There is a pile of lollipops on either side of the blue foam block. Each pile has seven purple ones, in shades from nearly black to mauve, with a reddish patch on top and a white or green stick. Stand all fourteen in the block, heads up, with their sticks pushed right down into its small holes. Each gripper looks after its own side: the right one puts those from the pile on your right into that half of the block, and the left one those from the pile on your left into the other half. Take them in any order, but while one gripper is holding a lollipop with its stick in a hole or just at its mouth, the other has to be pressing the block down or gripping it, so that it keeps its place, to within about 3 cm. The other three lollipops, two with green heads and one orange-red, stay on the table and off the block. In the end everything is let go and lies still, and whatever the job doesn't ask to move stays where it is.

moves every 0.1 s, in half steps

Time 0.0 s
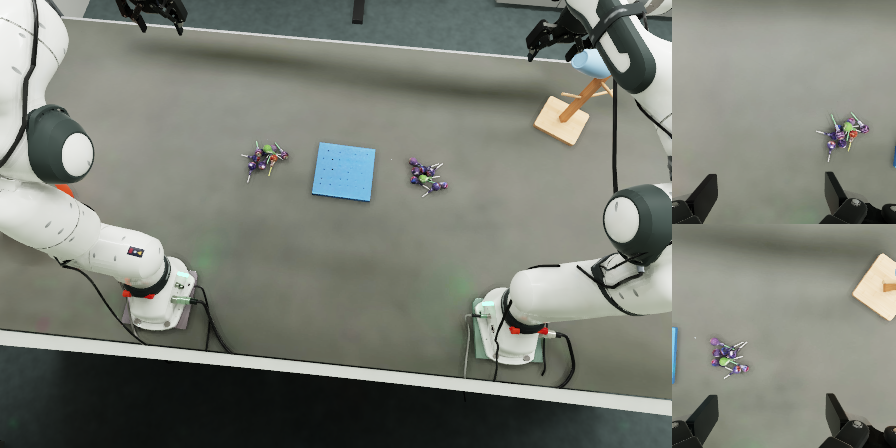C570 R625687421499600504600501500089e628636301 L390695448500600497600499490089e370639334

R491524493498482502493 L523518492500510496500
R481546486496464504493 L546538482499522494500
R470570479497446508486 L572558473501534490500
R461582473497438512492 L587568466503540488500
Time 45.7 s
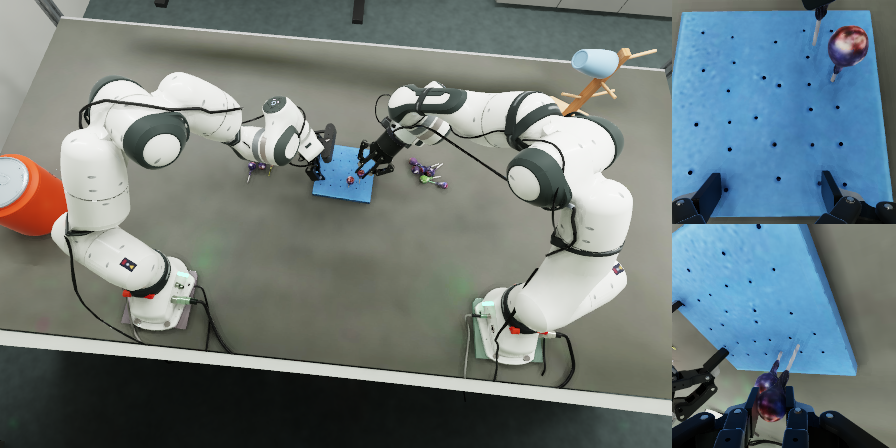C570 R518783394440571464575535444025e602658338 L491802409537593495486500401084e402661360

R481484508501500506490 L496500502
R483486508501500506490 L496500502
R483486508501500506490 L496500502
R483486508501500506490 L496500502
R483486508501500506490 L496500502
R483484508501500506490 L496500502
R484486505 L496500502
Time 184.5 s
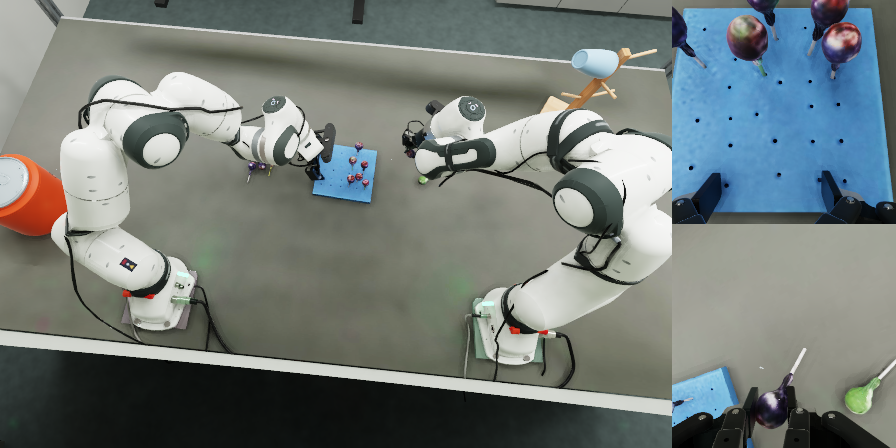C570 R559779413477595521582530452028e613644321 L491802409537593495486500401085e402661360

R401458535458508566490 L500516500
R382468545451508575490 L500516500
R372480554447508579490 L500516500
R369496556447508577490 L500516500
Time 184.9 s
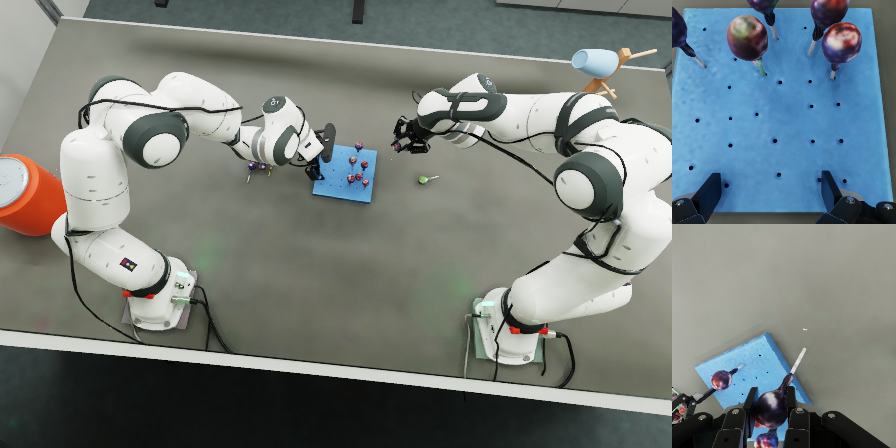C570 R546775416448586500567541438028e617648330 L491802409537593495486500401085e402661360

R367504557449508575490 L500516500
R384518545465504555490 L500516500
R401522533482502540490 L500516500
R426514521494500527490 L500516500
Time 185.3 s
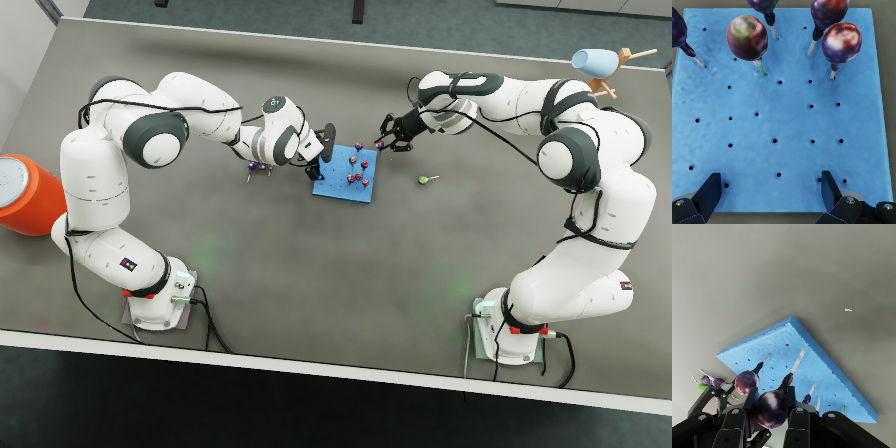C570 R533783420431571487555541427028e618660345 L491802409537593495486500401085e402661360

R441498512500498520490 L500516500
R461480512503498516490 L500516500
R471470515505500514490 L500516500
R477468514505500514490 L500516500
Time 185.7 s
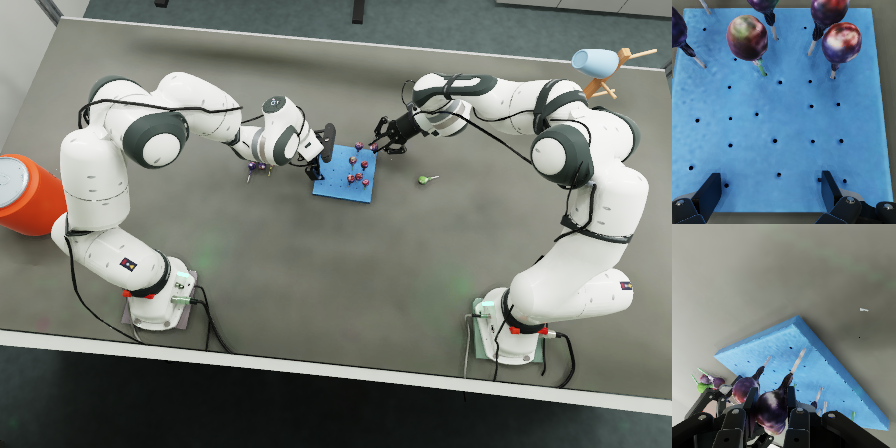C570 R530785420429569486555541427028e618663349 L491802409537593495486500401085e402661360

R477468512505500512490 L500516500
R477470510505500512490 L500516500
R479470510505500512490 L500516500
R479470510505500512490 L500516500
R479470510505500512490 L500516500
R479470510505500512490 L500516500
R479470510505500512490 L500516500
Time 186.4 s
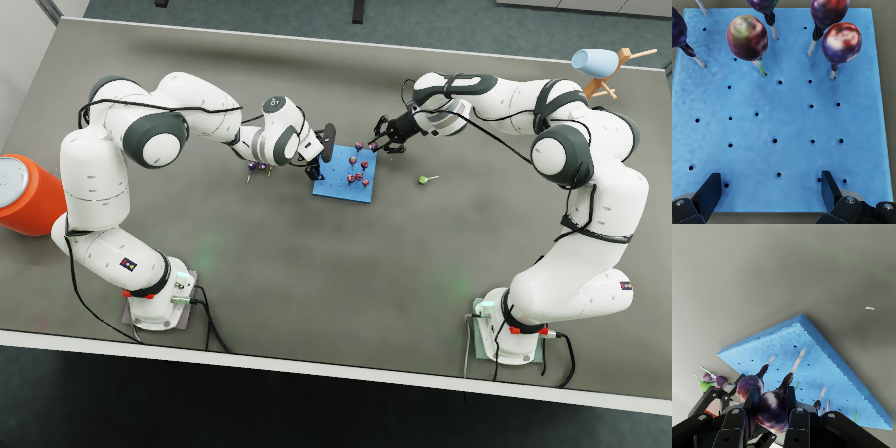C570 R529784421428568486554542427028e618663349 L491802409537593495486500401085e402661360

R483474508503500510490 L500516500
R490482505503500508490 L500516500
R498488502 L500516500
R502494500 L500516500
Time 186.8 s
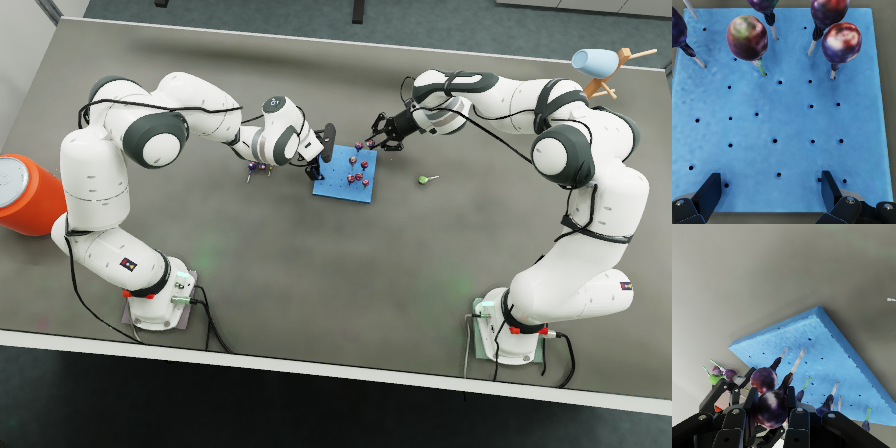C570 R527782422426566487553545428028e618663348 L491802409537593495486500401085e402661360

R502496500 L500516500
R502496498 L500516500
R502496498 L500516500
R502496498 L500516500
R502496498 L500516500
R502496498 L500516500
R502496498 L500516500
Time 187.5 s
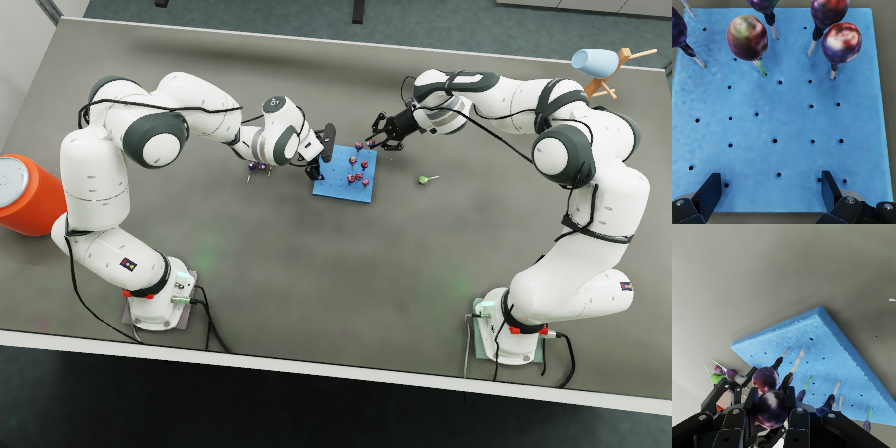C570 R527781422426566488552545428028e618663349 L491802409537593495486500401085e402661360

R502498496 L500516500
R502500496 L500516500
R501500494 L500516500
R501502494 L500516500
R501502494 L500516500
R503502494495498507490 L500516500
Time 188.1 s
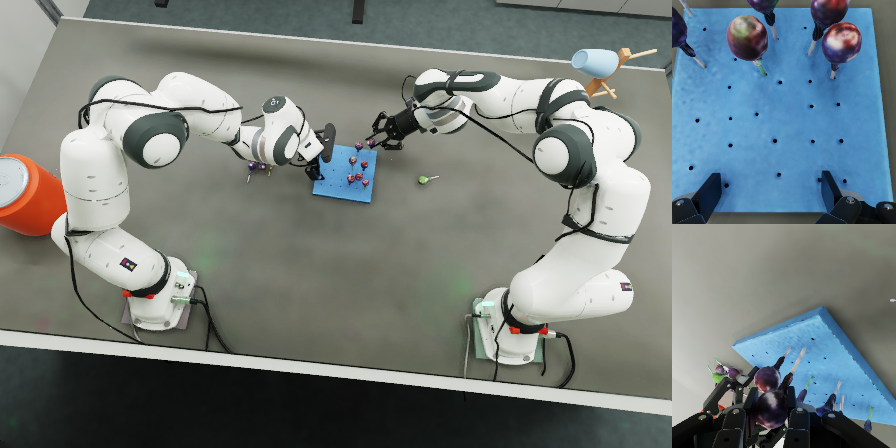C570 R527781423425565488552546428028e619663349 L491802409537593495486500401085e402661360

R504500496493498513490 L500516500
R506504495493498513490 L500516500
R504508500495500509490 L500516500
R500510500 L500516500
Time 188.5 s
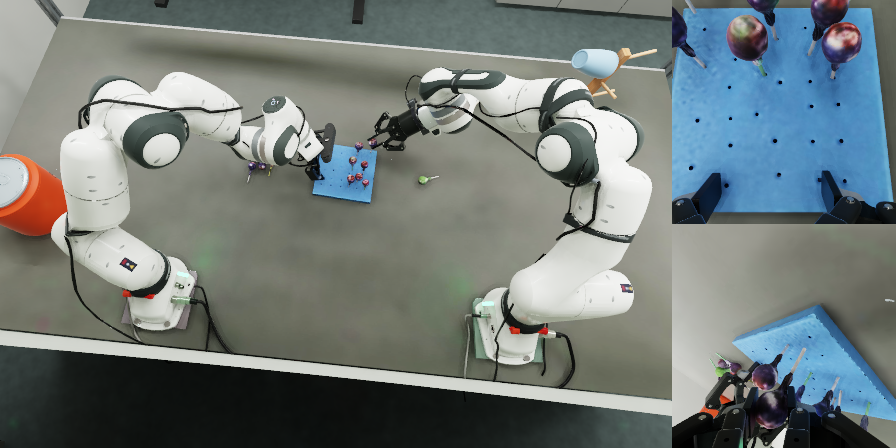C570 R528781422422562486550546427028e621664350 L491802409537593495486500401085e402661360

R494510499 L500516500
R492508499 L500516500
R492508501 L500516500
R494510503 L500516500
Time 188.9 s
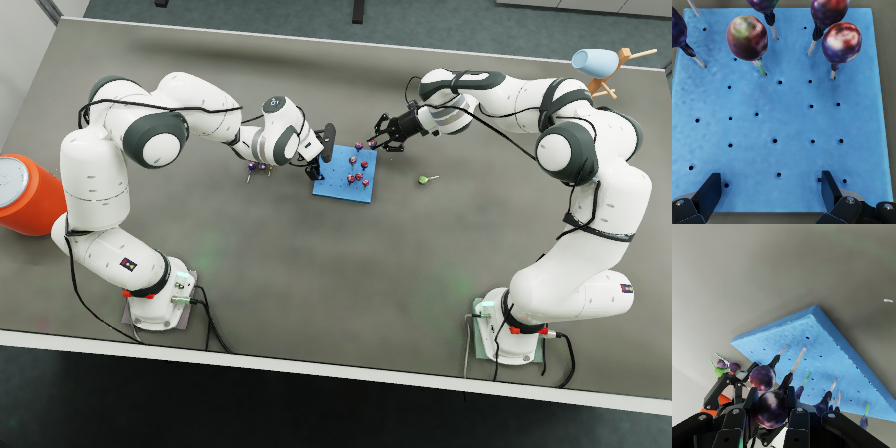C570 R528782422422561486550546426028e621665350 L491802409537593495486500401085e402661360

R494510503 L500516500
R494512503 L500516500
R494512505 L500516500
R494512505 L500516500
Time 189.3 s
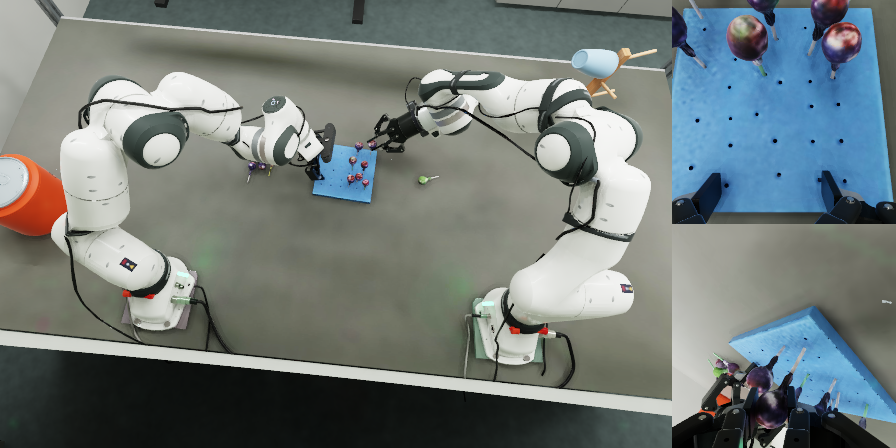C570 R528783421422561486550546426028e621665350 L491802409537593495486500401085e402661360

R494512505 L500516500
R497512506 L500516500
R497512506 L500516500
R497514506 L500516500
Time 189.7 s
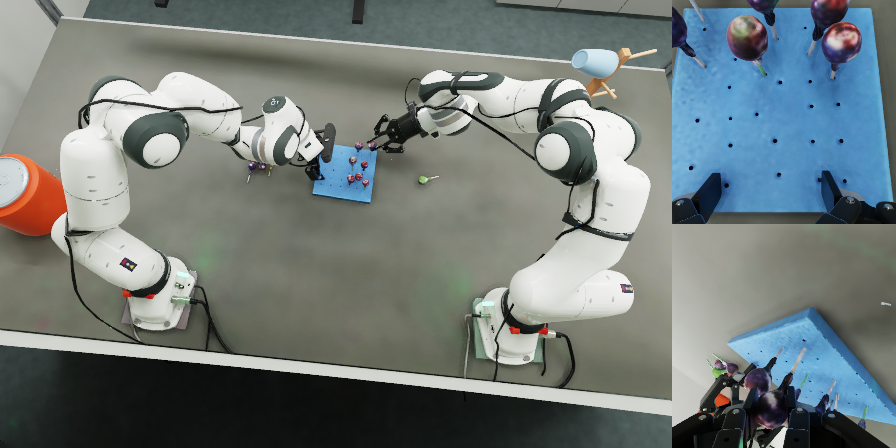C570 R528783421422561486550546427028e621666351 L491802409537593495486500401085e402661360

R497514506 L500516500
R497516506 L500516500
R497516506 L500516500
R497514508 L500516500
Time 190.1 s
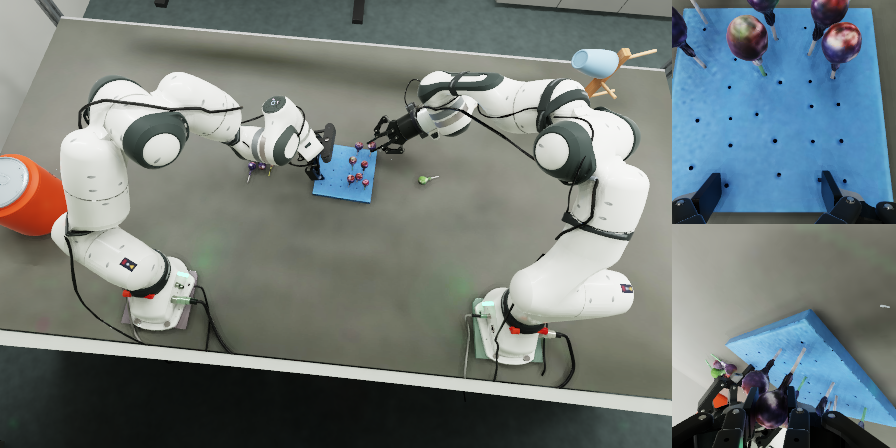C570 R528784421422561485550546427028e621666351 L491802409537593495486500401085e402661360

R497512508 L500516500
R497510508 L500516500
R497510508 L500516500
R497510508 L500516500
R497508508 L500516500
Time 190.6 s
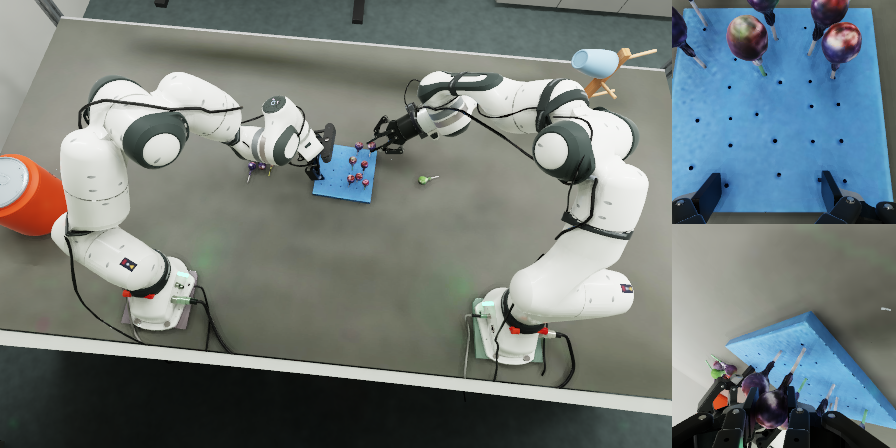C570 R528785421422560485550546426028e621667352 L491802409537593495486500401085e402661360

R499508506 L500516500
R499508506 L500516500
R498508504 L500516500
R498506504 L500516500
R498506504 L500516500
R498506504 L500516500
R498506504 L500516500
R498506504 L500516500
R498506504 L500516500
R498506504 L500516500
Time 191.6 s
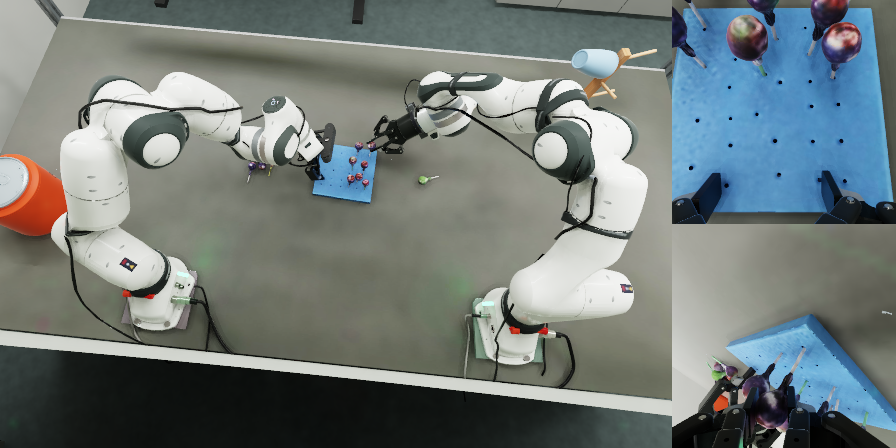C570 R528785422422561486549546426028e621667352 L491802409537593495486500401085e402661360

R498504502 L500516500
R498504500 L500516500
L500516500
L500516500
R496504498502498500490 L500516500
R496504498504496500490 L500516500
R496504498506494499490 L500516500
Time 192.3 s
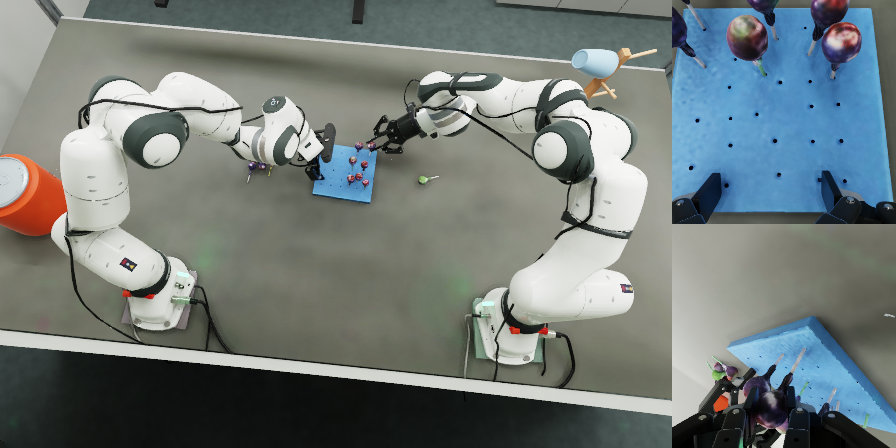C570 R528785422422560486550547427028e621667352 L491802409537593495486500401085e402661360

R496504500506494499490 L500516500
R496504500508494499490 L500516500
R498504498508494499490 L500516500
R498504498500500498490 L500516500
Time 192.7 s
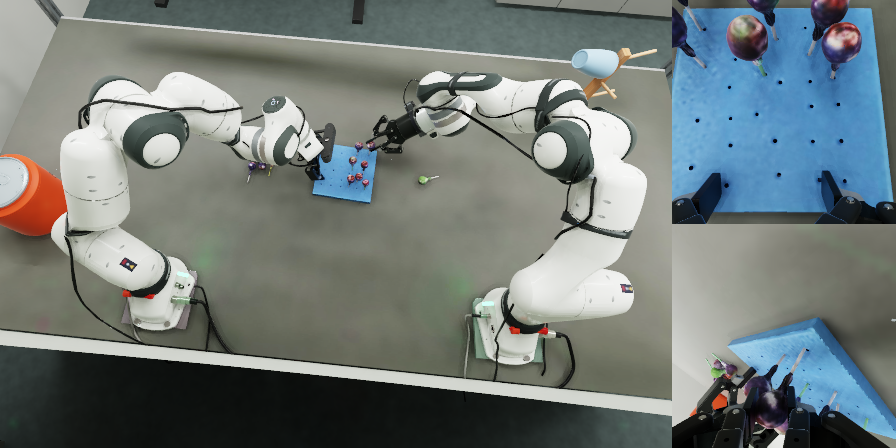C570 R527785422422560486551550430028e621667352 L491802409537593495486500401085e402661360

R498504498492506497490 L500516500
R500504498484512496490 L500516500
R498504498480514496490 L500516500
R498504496490508497490 L500516500
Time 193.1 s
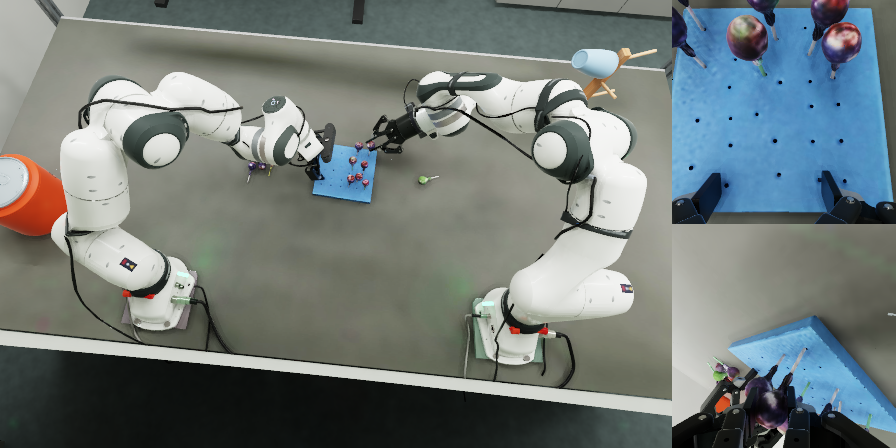C570 R527785422421560486549546426028e621668352 L491802409537593495486500401085e402661360

R498504496500498498490 L500516500
R500504496508492499490 L500516500
R500504496514488501490 L500516500
R500504496506494499490 L500516500
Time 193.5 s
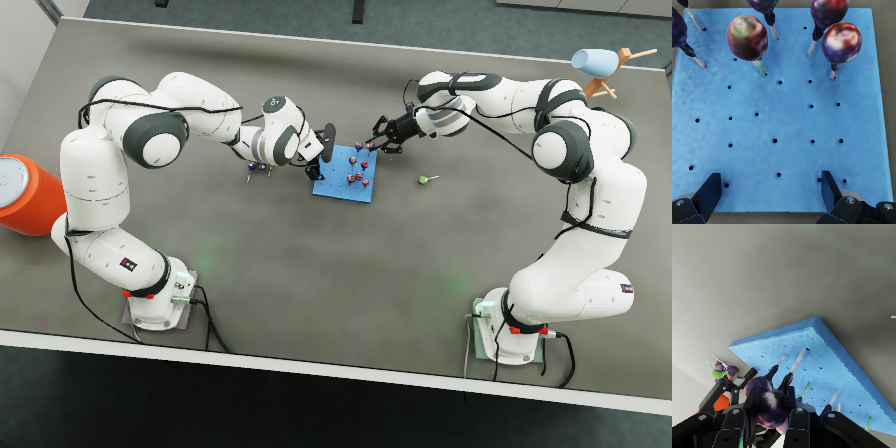C570 R527785422421560486550549428028e621668352 L491802409537593495486500401085e402661360

R500504496496502496490 L500516500
R500504496487508495490 L500516500
R500504496482514496490 L500516500
R500504496484510496490 L500516500
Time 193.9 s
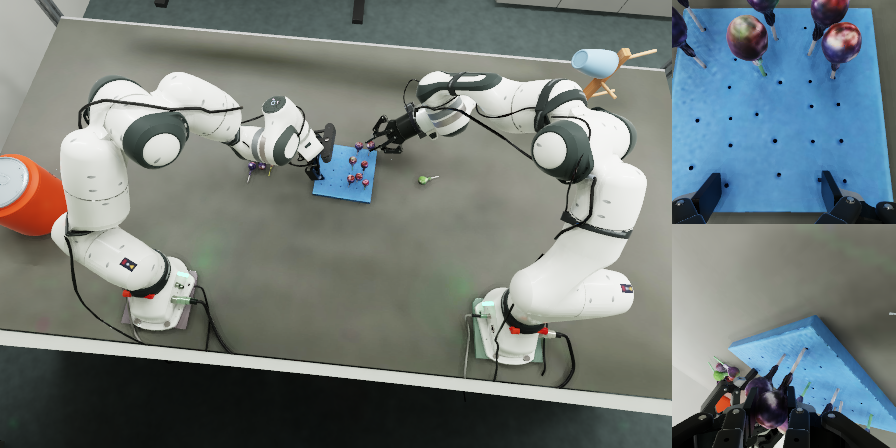C570 R527785422421560486548546426028e621668352 L491802409537593495486500401085e402661360

R500504496487508495490 L500516500
R500504496492504497490 L500516500
R500502496494502497490 L500516500
R500502496 L500516500
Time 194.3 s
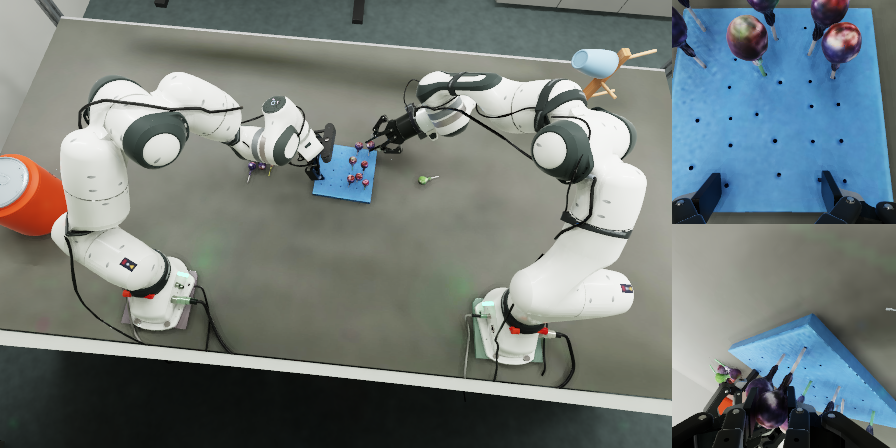C570 R527785422421560486547544424028e621668352 L491802409537593495486500401085e402661360

R500502496 L500516500
R500502496 L500516500
R500502496 L500516500
R500502496 L500516500
R502502498 L500516500
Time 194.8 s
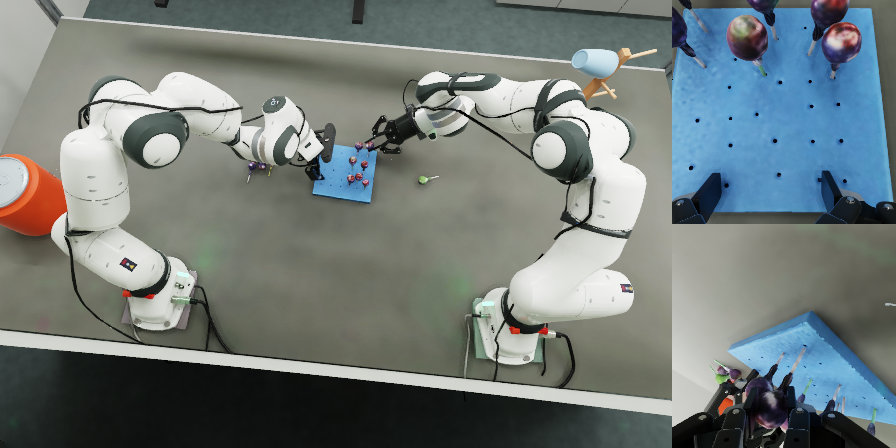C570 R526785422421560486546542422028e620668352 L491802409537593495486500401085e402661360

R504502498 L500516500
R506502497 L500516500
R506502497 L500516500
R506502497 L500516500
R508488497504496500490 L500516500
R508472497508494499490 L500516500
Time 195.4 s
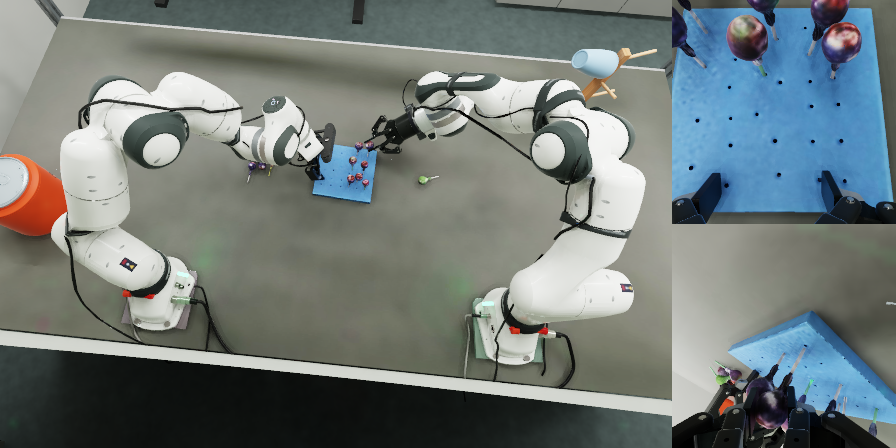C570 R526785422421560486546542422028e620668352 L491802409537593495486500401085e402661360

R510462497510492501490 L500516500
R512452495512490501490 L500516500
R511458491510490501490 L500516500
R511468487508490499490 L500516500
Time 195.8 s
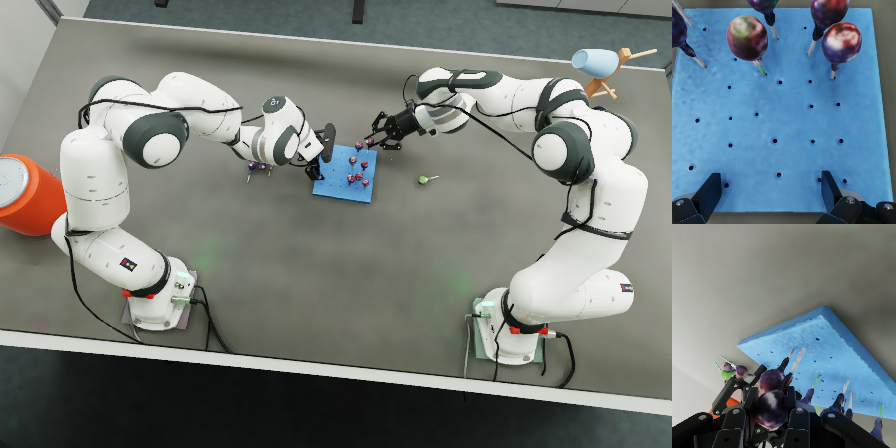C570 R526781424421560487547545424028e620666351 L491802409537593495486500401085e402661360

R513484485506492499490 L500516500
R512496483504492500490 L500516500
R512504483504494500490 L500516500
R512508483504494500490 L500516500
